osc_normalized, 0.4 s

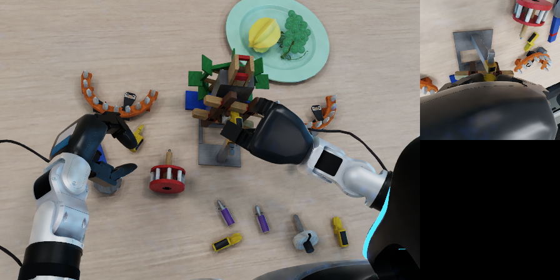R 301 24 120, 42 35 -84, -4 93 36, 15, tips -33 75 131, -33 95 124, -59 42 53. L 256 207 113, -2 -86 -52, 100 -1 -3, 25, tips 25 67 118, 25 100 120, 54 44 49. Camera 6 210 728, 41 -20 -89, -6 -98 19

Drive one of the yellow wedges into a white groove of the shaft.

[0.064, -0.002, 0.010, 0.004, 0.002, -0.007, 1.00, 0.000, 0.000, 0.000, 0.000, 0.000, 0.000, 0.000, 0.000, 0.000, 0.000, 0.000, 0.000, 0.000, 0.000, 0.000, 0.34, 0.000, 0.000, 0.000, 0.000, 0.000, 0.000, 0.000, 0.000, 0.000]
